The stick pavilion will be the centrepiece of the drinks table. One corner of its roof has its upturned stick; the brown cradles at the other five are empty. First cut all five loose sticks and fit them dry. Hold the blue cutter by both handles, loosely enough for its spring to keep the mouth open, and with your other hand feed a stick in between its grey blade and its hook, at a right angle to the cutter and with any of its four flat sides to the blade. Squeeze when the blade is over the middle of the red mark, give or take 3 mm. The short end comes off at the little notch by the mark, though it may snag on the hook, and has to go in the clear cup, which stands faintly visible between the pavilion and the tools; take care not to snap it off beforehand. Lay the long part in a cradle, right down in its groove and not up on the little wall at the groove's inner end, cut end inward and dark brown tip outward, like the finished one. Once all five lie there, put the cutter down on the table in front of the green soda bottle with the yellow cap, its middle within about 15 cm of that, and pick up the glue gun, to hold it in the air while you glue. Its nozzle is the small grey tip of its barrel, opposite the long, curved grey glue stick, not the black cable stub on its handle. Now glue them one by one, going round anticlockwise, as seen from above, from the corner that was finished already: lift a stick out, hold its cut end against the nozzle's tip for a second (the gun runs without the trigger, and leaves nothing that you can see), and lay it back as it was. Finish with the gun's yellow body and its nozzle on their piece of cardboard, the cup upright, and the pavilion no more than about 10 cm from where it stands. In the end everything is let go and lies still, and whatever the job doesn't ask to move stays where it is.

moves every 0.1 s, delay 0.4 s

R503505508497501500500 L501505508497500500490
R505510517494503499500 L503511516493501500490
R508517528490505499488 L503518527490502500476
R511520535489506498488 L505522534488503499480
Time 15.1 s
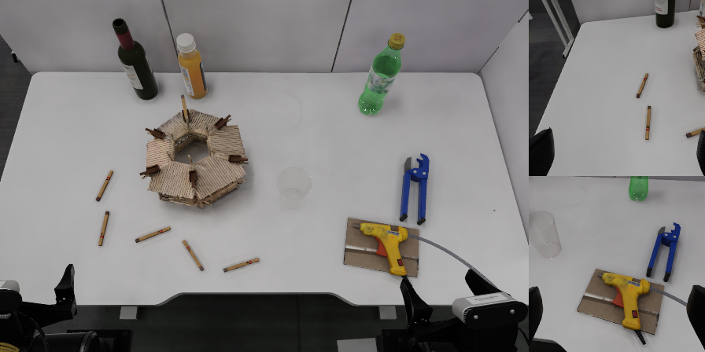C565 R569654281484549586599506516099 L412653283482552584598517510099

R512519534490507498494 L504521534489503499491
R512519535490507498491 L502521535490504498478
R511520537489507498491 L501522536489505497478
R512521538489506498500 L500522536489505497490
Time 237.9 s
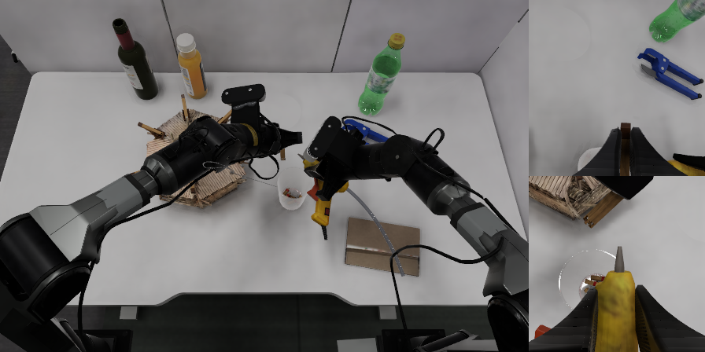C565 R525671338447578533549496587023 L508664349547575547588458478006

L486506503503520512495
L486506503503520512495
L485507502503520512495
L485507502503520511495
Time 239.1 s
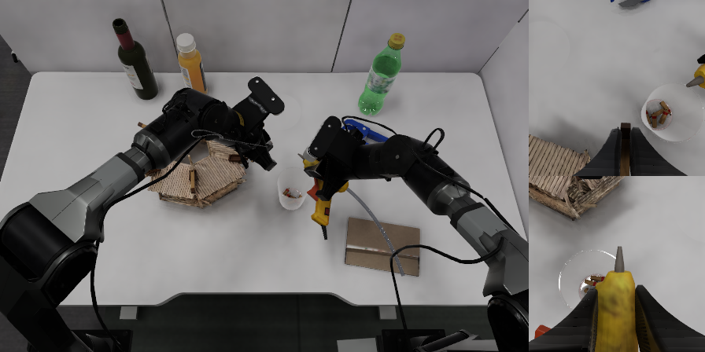C565 R525671338447578533549496587023 L502666346542587525554498416006

L486507503502520509495
L485507503502521510495
L485507503502521510495
L484508503502521510495
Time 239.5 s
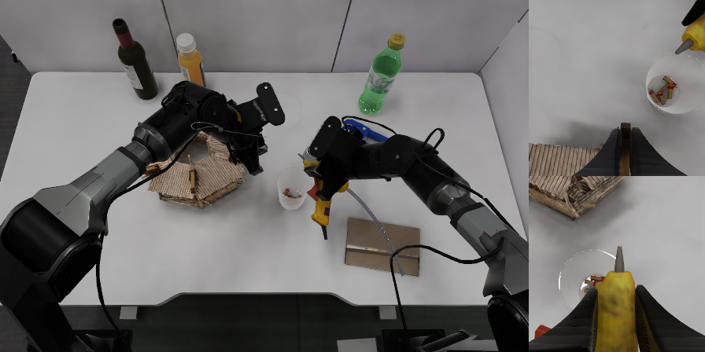C565 R525671338447578533549496587023 L499668346539590519531507405006

L484508503502518509495
L484508503501515508495
L488510504500509505495
L491511505500504504495
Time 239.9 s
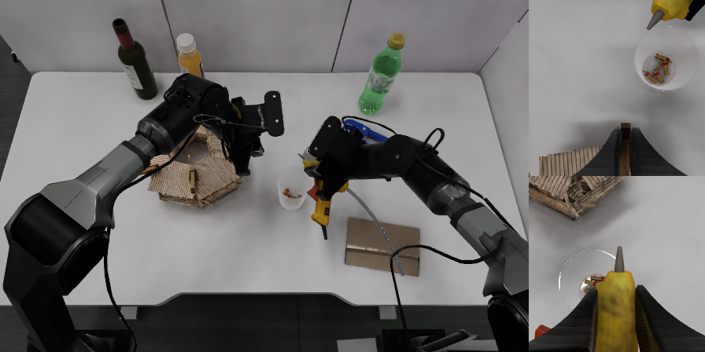C565 R525671338447578533549496587023 L498669345534593512504512401006

L492511505
L492511505
L492512505
L493514505
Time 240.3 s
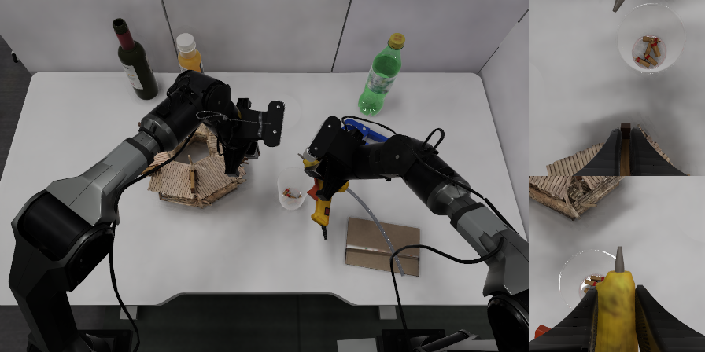C565 R525671338447578533549496587023 L496670345530595509484514402006

L493513506
L493510505
L493508505
L493506505
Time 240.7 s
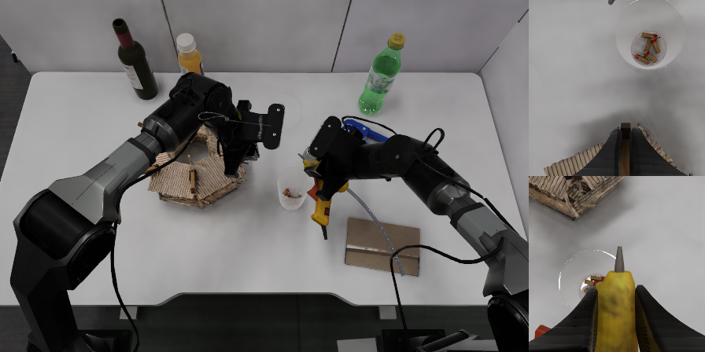C565 R525671338447578533549496587023 L496672345530595509483514402006

L493506505
L493506505
L494505504
L495503503
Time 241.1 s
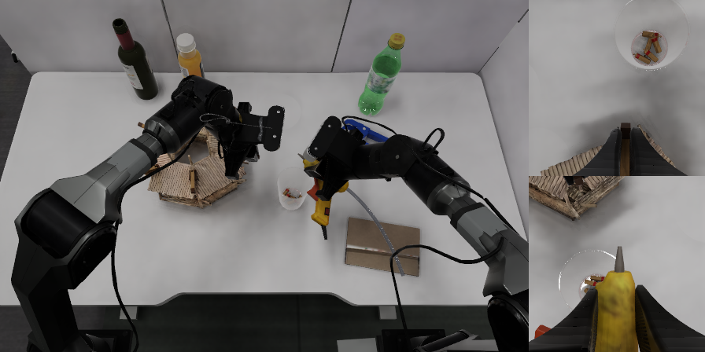C565 R525671338447578533549496587023 L496674345529595509483514402006

L496501502
L498500501
hold
hold
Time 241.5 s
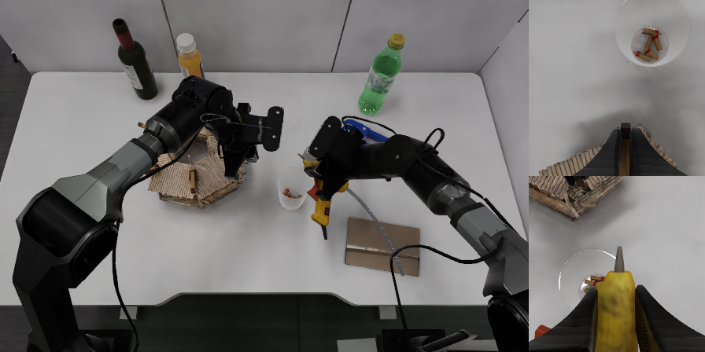C565 R525671338447578533549496587023 L495675345529595508484514402006

hold
L498501501499499500495
L497503501499497500495
L498505501
L500506501
L501506501
L502507500
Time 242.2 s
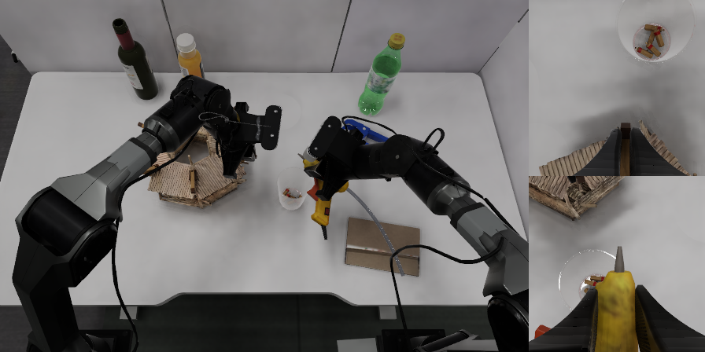C565 R525671338447578533549496587023 L494675346528596509485513402006

L502506500
L502505500
L501503500
L500501500
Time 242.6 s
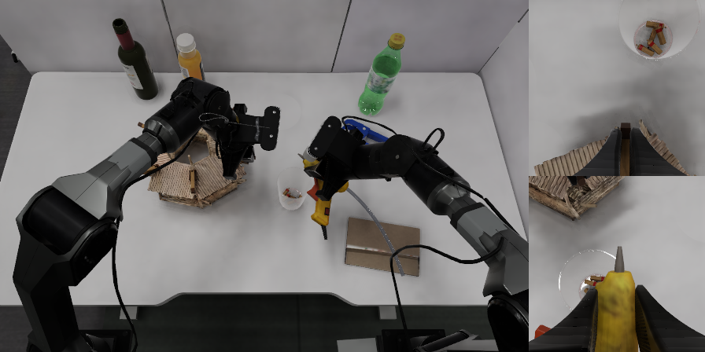C565 R525671338447578533549496587023 L494677346528596508486513402006

hold
L499501500
hold
hold
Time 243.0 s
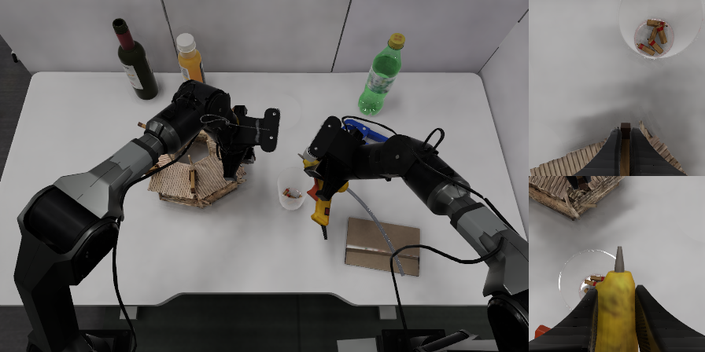C565 R525671338447578533549496587023 L494678346528596509487513402006

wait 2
R498499498502502501490 L499501500500500499516
R496497497503504502490 L499500500500500499516
R495497495503506503490 L500499499500500500511
R494498493503507504490 L502496499
R496500494501505503490 L501488501500499499500
R498502496500503502490 L498480502
R499503497 L496479507500492498505
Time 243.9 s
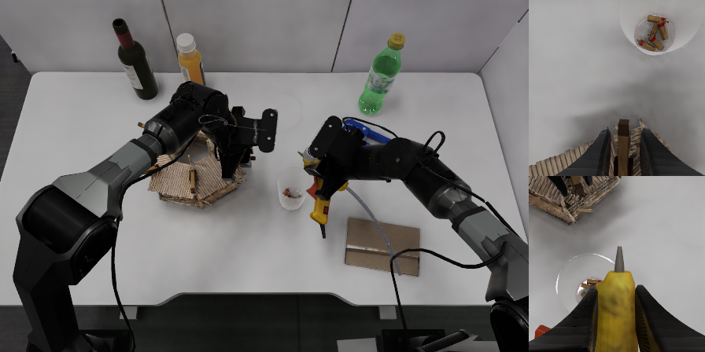C565 R524670339447577537551493586023 L493679347528596509487512402021

R499503497 L494483510500486497505
R499503497 L492485516500480496506
R500503497 L491486522500478496500
R500503497 L490485527501476496506
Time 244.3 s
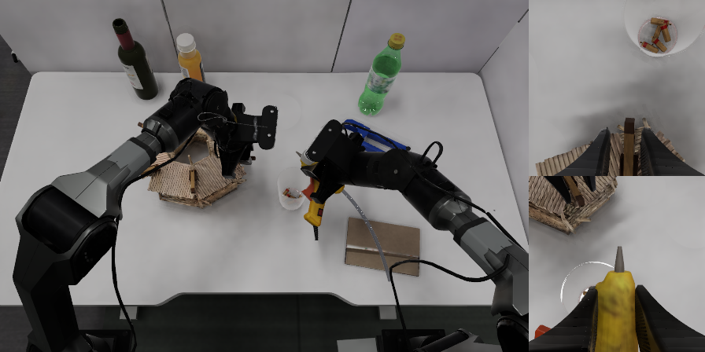C565 R523669338447574542555493583023 L493677347528596509488513402022

R500502498 L489486530501476496505
L488491530500476496507
L487494529500476496505
L487495527500477496500
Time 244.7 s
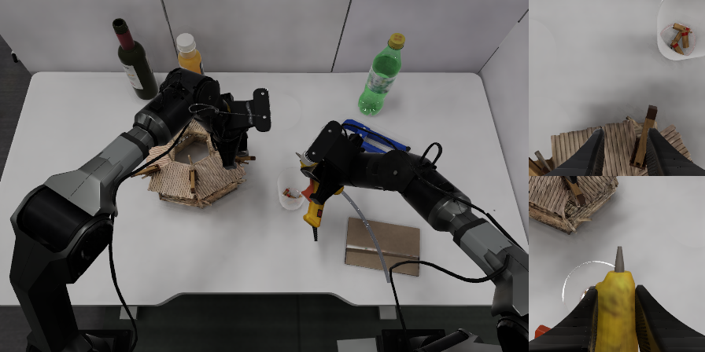C565 R523669337447574542556493583023 L491673352530595514509512401030

L489495524500479497500
L492496520501483497500
L494497517501485498500
L495497515500487498500
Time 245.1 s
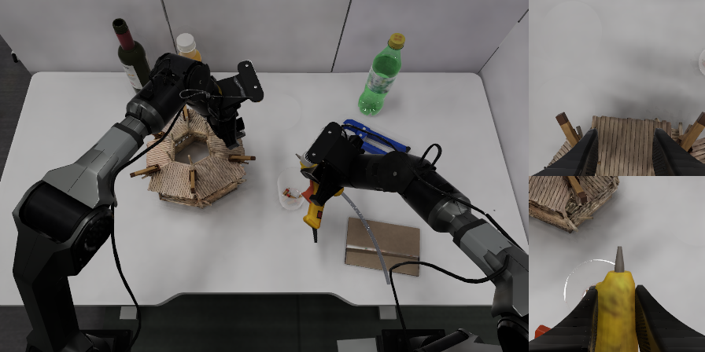C565 R523670337447574541556494583023 L487670361530593522535511407038

L495496514500489499500
L494497512500490499500
L495498507499492500500
L495500507499492500500
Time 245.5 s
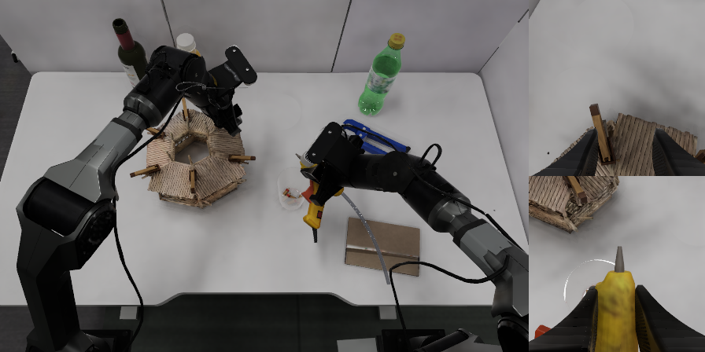C565 R523670337447574541556494583023 L484669367528592527553509415038

L496502508498492500500
L495503508498492500500
L496502505499494501500
L497501503500497501500
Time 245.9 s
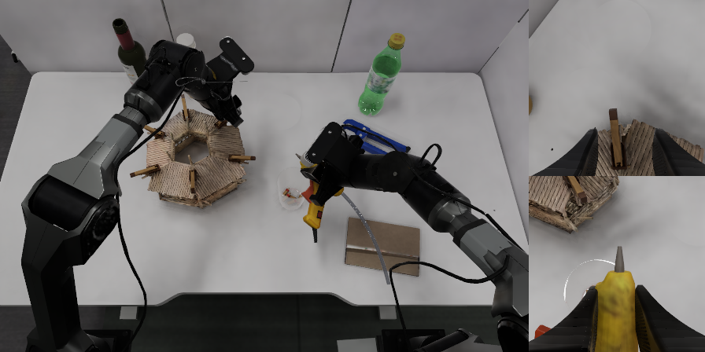C565 R523670337447574541556494583023 L483668370527592530561508421038

L498500502
L498499501
hold
L499499501
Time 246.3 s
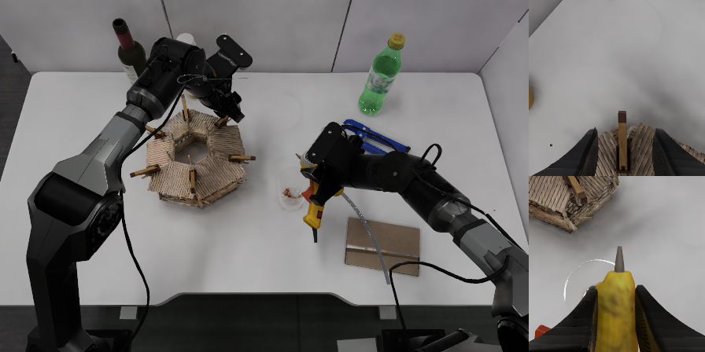C565 R523670337447574541556494583023 L483669372525592530566506426038

hold
hold
hold
hold
hold
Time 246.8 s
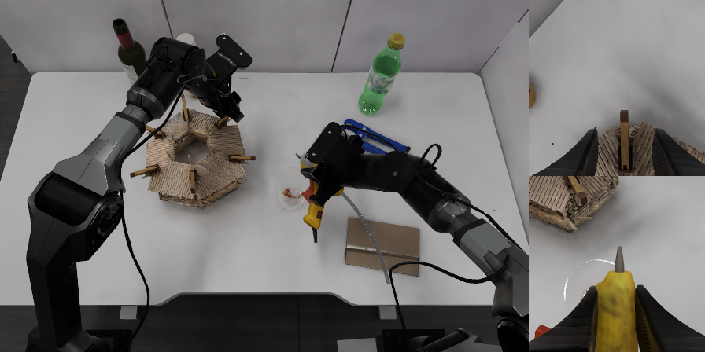C565 R523670337447574541556494583023 L482669372525592530567506426038

L501507500499499500491
L503513501499498500491
L503515501499497500495
L503515502500498500495
L504513502500499500495
L505512502
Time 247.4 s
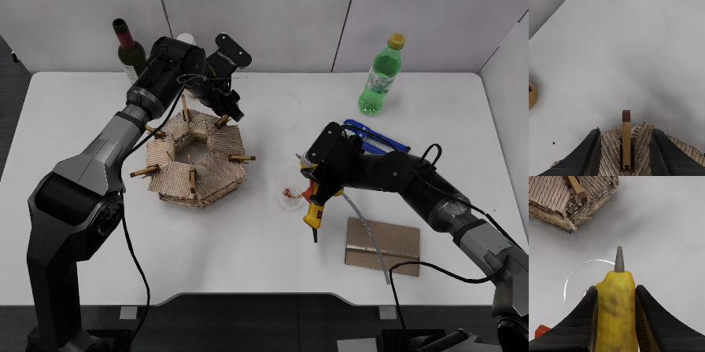C565 R523670337447574541556494583023 L482669372524592530568506427032

L505510501
L505509501
L506510501
L506508501
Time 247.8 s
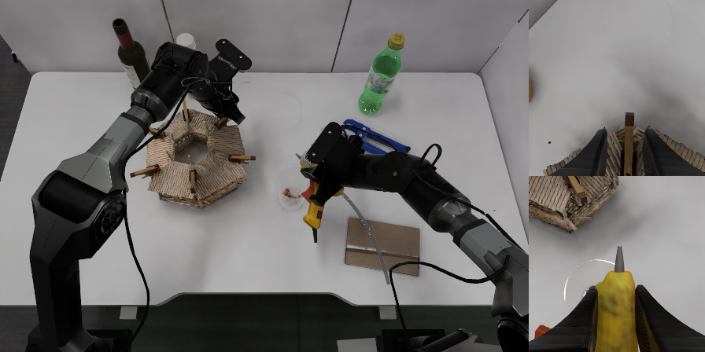C565 R523670337447574541556494583023 L482673373523593530570506429025

L505506500
L504504499
L504502499
L504502499
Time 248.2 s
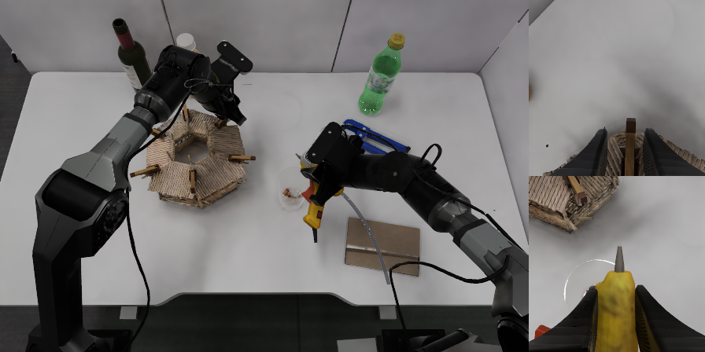C565 R523670337447574541556494583023 L482675374523593530570506429025

L504502499
L503502499
L502501499
hold
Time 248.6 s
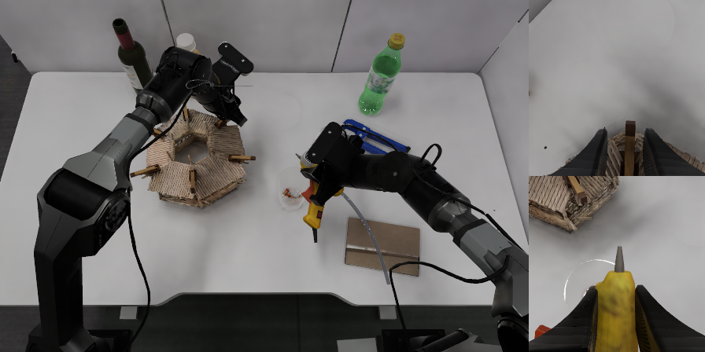C565 R523670337447574541556494583023 L482676374523593530570506429025

hold
hold
hold
L500500500501499500476
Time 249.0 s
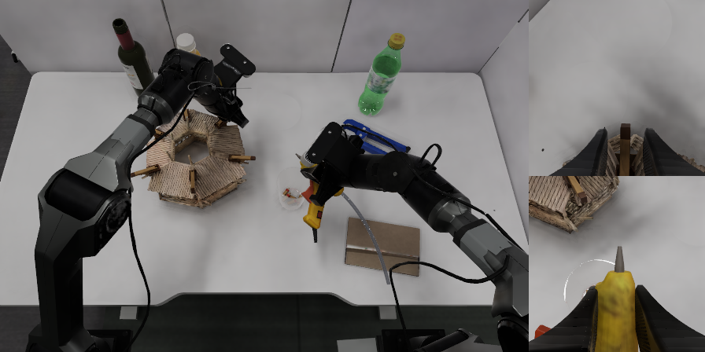C565 R523670337447574541556494583023 L483677374523592530569506428025

L500500500501499500476
L500499500500500500491
L500498500500500500495
L500498500500500500495
L500498500500500500495
L498491499
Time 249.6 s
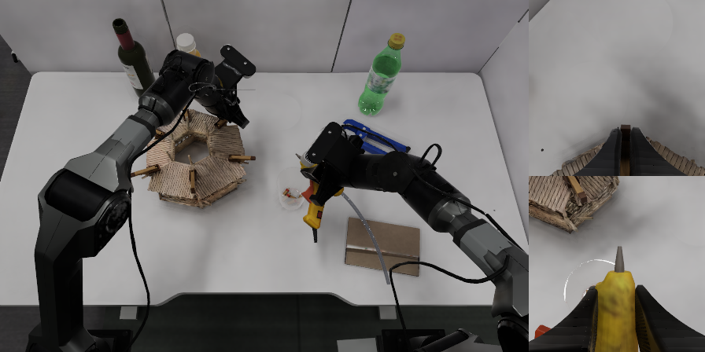C565 R523670337447574541556494583023 L483677374523592531570506429006

L497483497
L500482496500496497495
L502482496501491495495
L507485495501485492495
L511489494500482489495
L513491494500480488495
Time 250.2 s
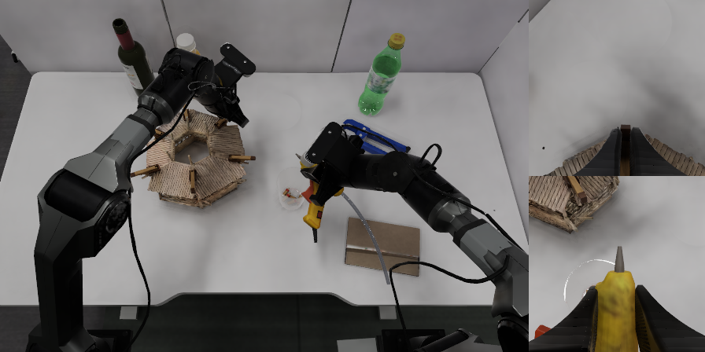C565 R523670337447574541556494583023 L483675373523593530570506429006

L512491494501479488495
L512490493501478488495
L513488493501478488495
L513487492500479487495
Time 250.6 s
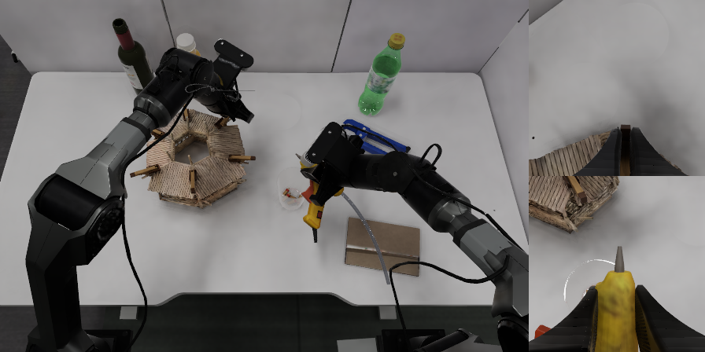C565 R523670337447574541556494583023 L485671371525591534581500441006

L513487492500479487495
L513487491500479487495
L513488490501479487495
L513488490501480486495
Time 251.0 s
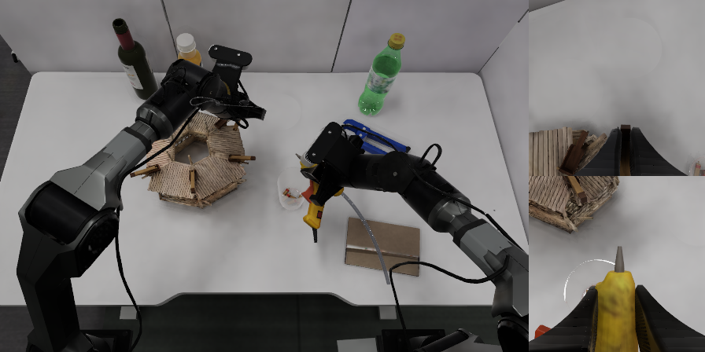C565 R523670337447574541556494583023 L490669368527587540592489462006

L513488490501480485495
L513489491501480485495
L512489491501480485495
L511490491501481485495
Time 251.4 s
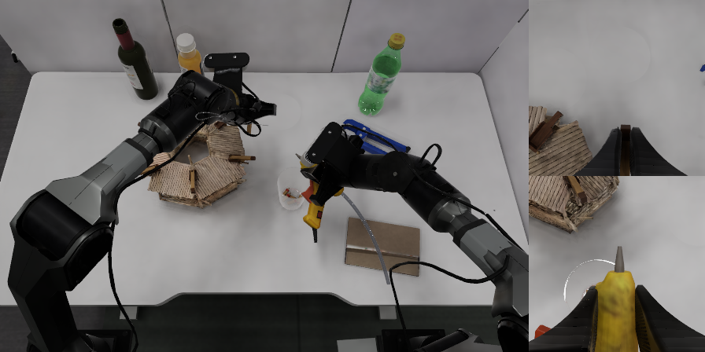C565 R523670337447574541556494583023 L494666364529584546596475485006

L510490492500481485495
L509490492500481484495
L509491492500481484495
L509491492500483486495
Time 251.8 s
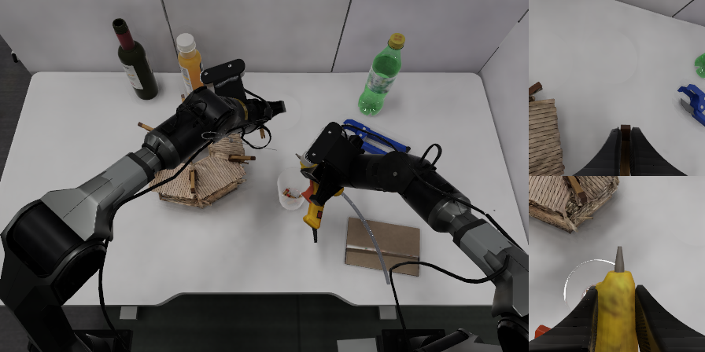C565 R523670337447574541556494583023 L498663360530579553592461507006

L509492492500485487495
L508495492501491492495
L506498492501496496495
L506499493
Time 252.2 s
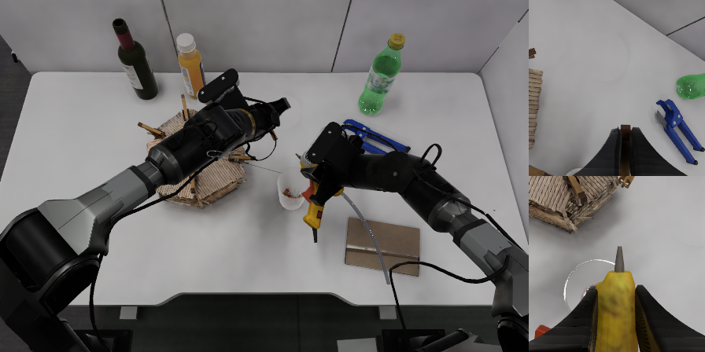C565 R523670337447574541556494583023 L502661357531575559580447527006

L505499493
L505499493
L504500493
L503500495
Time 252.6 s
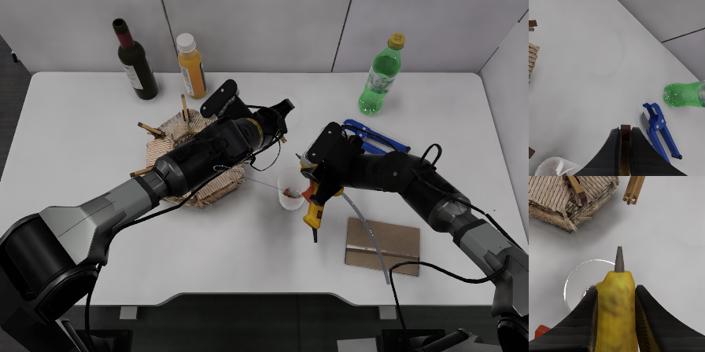C565 R523670337447574541556494583023 L505661354530573561572440535006

L501499498
hold
hold
L500498500
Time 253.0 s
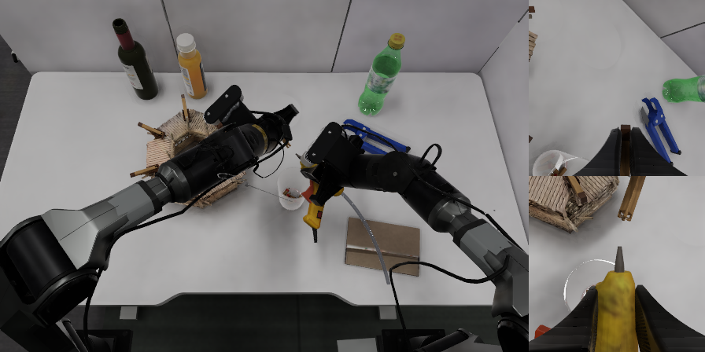C565 R523670337447574541556494583023 L506661351531573562572440535006

hold
hold
hold
hold
hold
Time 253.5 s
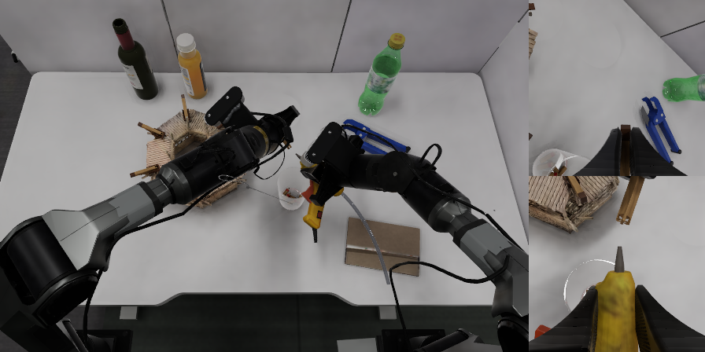C565 R523670337447574541556494583023 L507661351530573562572440535006

hold
L502502499
L504504498
L504504498
L504504498
L504505498
L504506497
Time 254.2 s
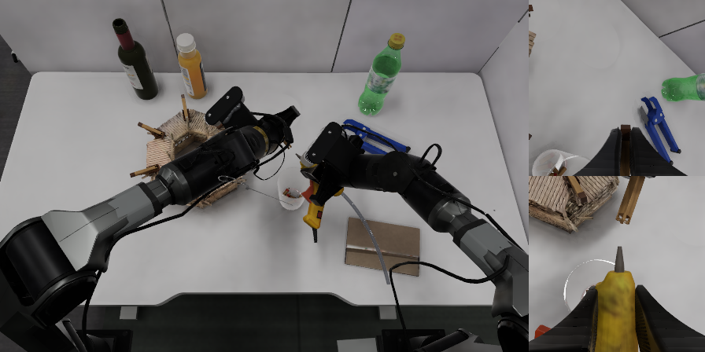C565 R523670337447574541556494583023 L507661351531572562572440534006

L503506497
L502506498
L501506500
L501506500
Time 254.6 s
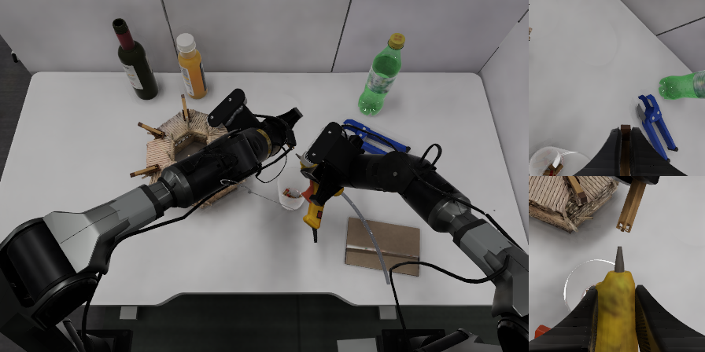C565 R523670337447574541556494583023 L508661350531571563572439534006

L500506500
L500506501
L500505501
L500504500
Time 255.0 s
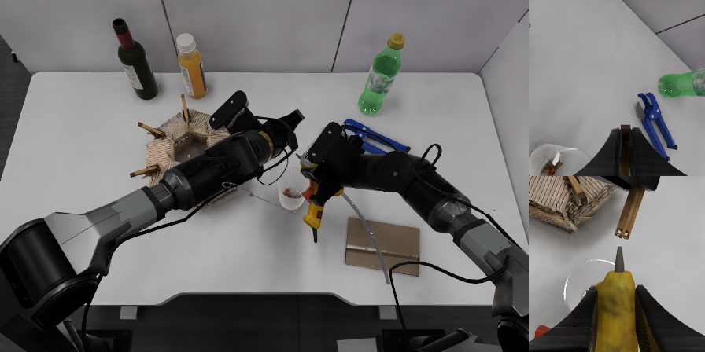C565 R523670337447574541556494583023 L509661349531571563571439534006

L500502500
hold
hold
L501501500
L501501499
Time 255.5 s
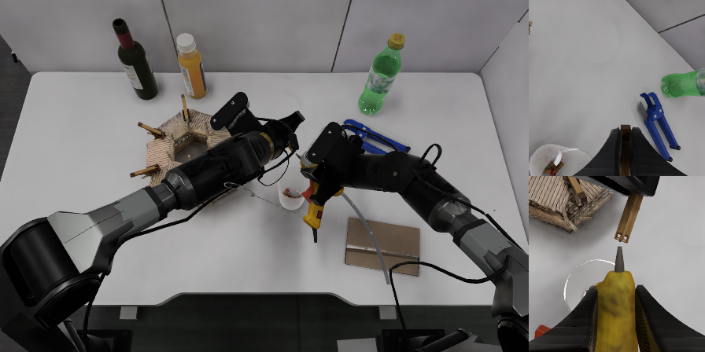C565 R523670337447574541556494583023 L509662349531572562572439534006

L502500498
L502500497
L502500497
L501501498
L501501498
L501501498
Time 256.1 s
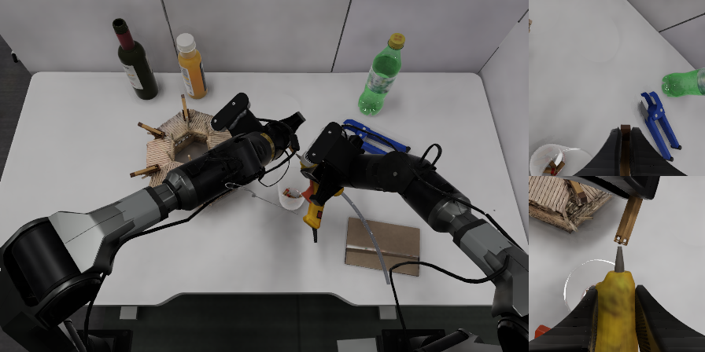C565 R523670337447574541556494583023 L509662349531572562572440534006

L501501498
L501501498
L501501498
L501501498
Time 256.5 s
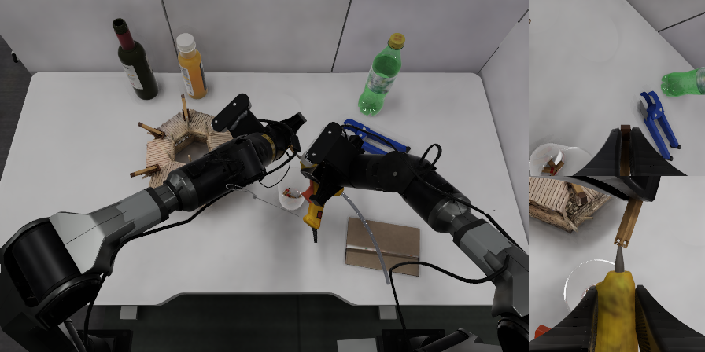C565 R523670337447574541556494583023 L509662349531572563572440534006

hold
hold
hold
hold
hold
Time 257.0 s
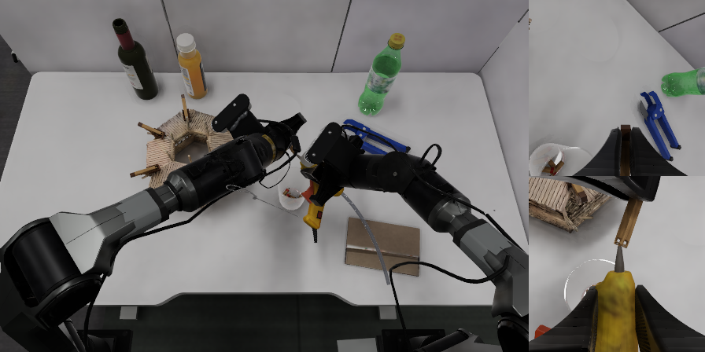C565 R523670337447574541556494583023 L509662349531572563572440534006

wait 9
L496498505
L491496511
L488497514501504503495
L486497516501507506495
L484498518502511511495
L481499520503514514495
R510507497499497497490 L480499521503516516495
R520515492497495494490 L480499521502517516495
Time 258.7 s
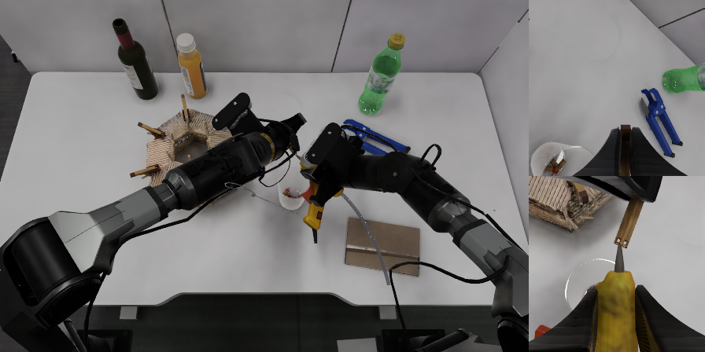C565 R523670337447574541556494583023 L509663349532573561574441532006

R529523487495492491490 L480499520502516514495
R534530480493490490490 L481499519502515513495
R531530479493490490490 L482499517501512511495
R532530478493489490490 L482499517501512510495
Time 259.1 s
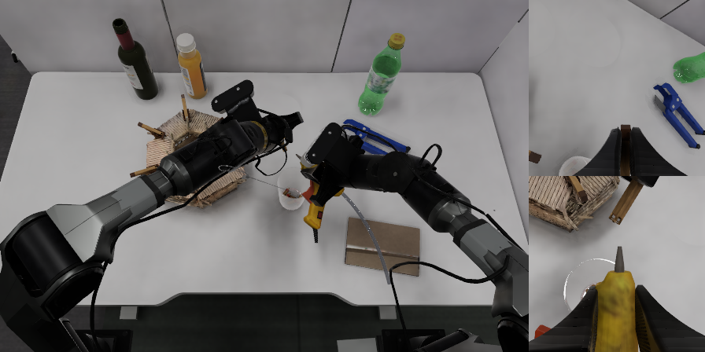C565 R524670337448575541555493583023 L506663353532576556586452516006

R533530478493489489490 L481499518501512510495
R532528479493489490490 L481499517501511509495
R532529477492489490490 L480499518501511509495
R533531476491489490490 L479499518501512509495
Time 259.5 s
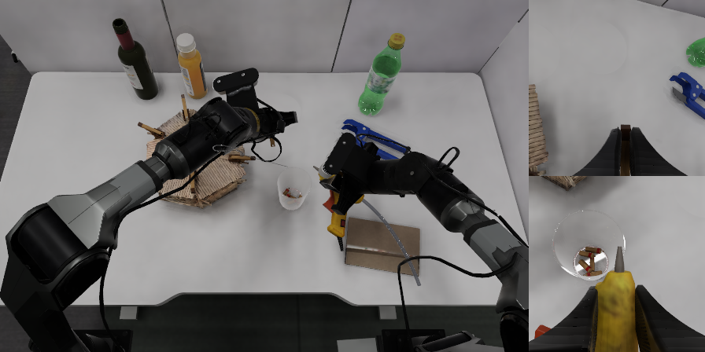C565 R534677334451580534548492587023 L503664357531580551594465499006

R531531476491489491490 L480499517501511508495
R532533475490488491490 L479500517502512509495
R533534474490488491490 L479500517502513509495
R530531475490488491490 L480500517501512508495
